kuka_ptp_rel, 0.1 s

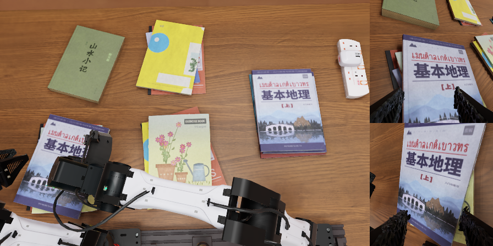R joints 75 124 104 -37 11 81, 179 283 138, 34 51 -79, -4 -83 -55, 52. L joints 69 114 76 -82 51 96, 218 456 121, 62 -57 -54, -38 -82 43, 51. Camera 32 35 897, 32 -1 -95, -3 -100 0

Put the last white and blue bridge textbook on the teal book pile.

R: PTP_REL {A1 0.00, A2 -0.03, A3 -0.01, A4 0.06, A5 0.07, A6 -0.02}
L: PTP_REL {A1 -0.02, A2 -0.07, A3 -0.07, A4 0.06, A5 -0.02, A6 -0.06}
L: GRIP(51.7)
